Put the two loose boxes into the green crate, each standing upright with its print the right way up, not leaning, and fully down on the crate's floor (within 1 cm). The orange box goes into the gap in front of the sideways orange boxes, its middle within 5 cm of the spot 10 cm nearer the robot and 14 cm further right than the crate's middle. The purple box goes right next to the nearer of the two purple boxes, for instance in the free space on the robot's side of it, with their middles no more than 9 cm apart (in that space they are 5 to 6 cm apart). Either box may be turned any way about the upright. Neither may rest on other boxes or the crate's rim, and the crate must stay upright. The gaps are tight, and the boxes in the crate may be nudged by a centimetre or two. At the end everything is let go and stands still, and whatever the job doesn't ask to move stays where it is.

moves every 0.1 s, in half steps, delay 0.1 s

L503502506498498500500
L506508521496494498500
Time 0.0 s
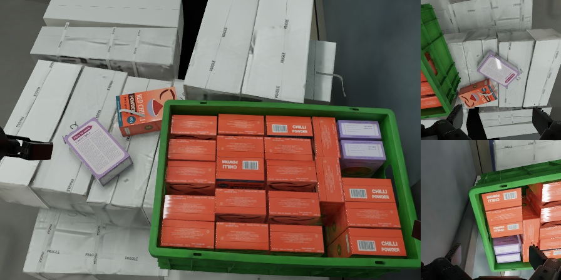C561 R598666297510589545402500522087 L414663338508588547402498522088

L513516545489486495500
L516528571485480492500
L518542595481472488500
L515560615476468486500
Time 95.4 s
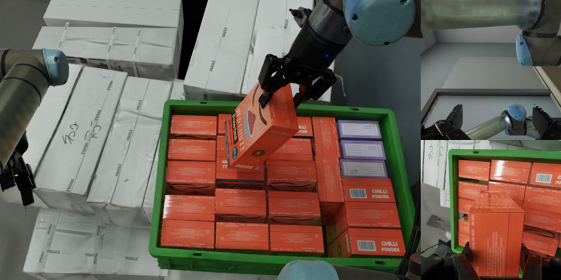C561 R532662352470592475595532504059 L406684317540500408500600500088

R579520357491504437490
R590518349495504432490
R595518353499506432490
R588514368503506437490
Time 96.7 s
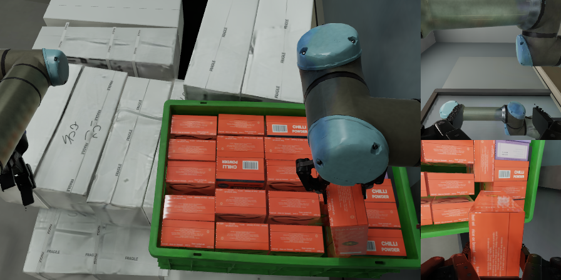C561 R558666312530592475595468498059 L406684317540500408500600500088

R499524524
R500524522496500498490
R500526514
R501530506
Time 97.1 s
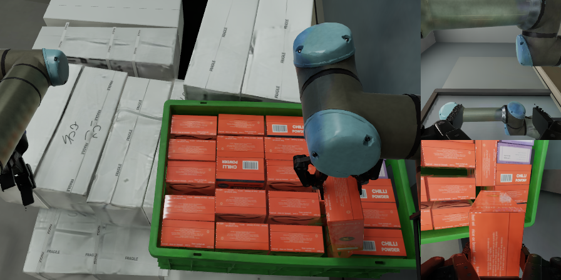C561 R558670315531591473595468499059 L406684317540500408500600500088

R500534500
R500534498
R500528498
R500522500
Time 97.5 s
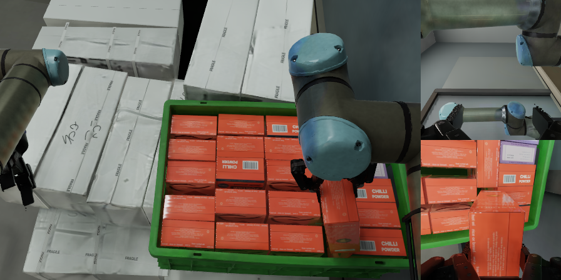C561 R558676315531591473595468499059 L406684317540500408500600500088

R500516500
R500516500
R500514502
R500510504
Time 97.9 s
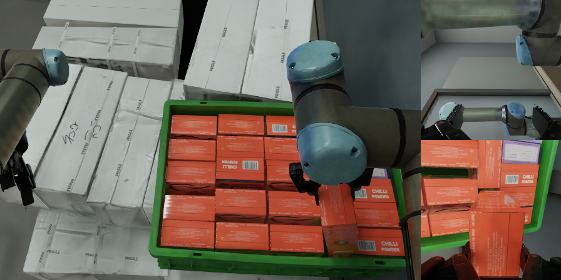C561 R558679315531591473595468499059 L406684317540500408500600500088

R499508506
R499510508
R497510506
R496508502500500502490
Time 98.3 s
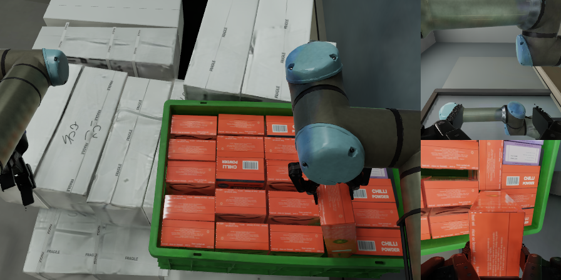C561 R558680317531591473595467499059 L406684317540500408500600500088

R494508501
R494508501
R504504500501502506490
R512504497501502512490
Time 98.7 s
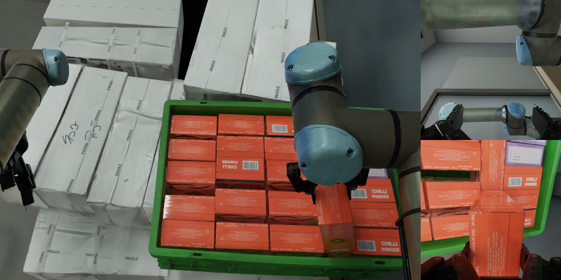C561 R557681317530592474595469498059 L406684317540500408500600500088

R520504496502502518490
R520502496502500518490
R520502498502500516490
R518502498502500514490
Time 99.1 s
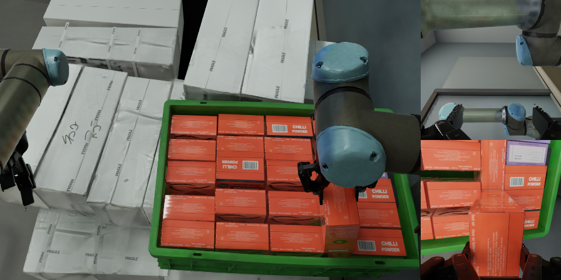C561 R561681316520595475598479497059 L406684317540500408500600500088

R512502497501500510490
R510504497501500510490
R510506497501500508490
R510508497501500510490
